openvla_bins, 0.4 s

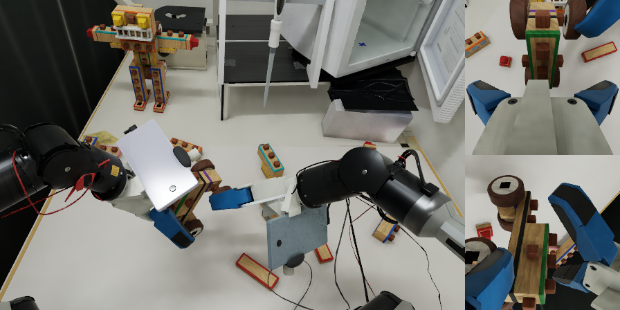R -12 90 628, -66 28 70, -71 8 -70, 47. L -119 102 639, 38 29 88, 55 69 -47, 29. Camera 705, 5 -66 -75

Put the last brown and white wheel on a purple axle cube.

128 128 128 128 128 128 6 128 128 128 128 128 128 0
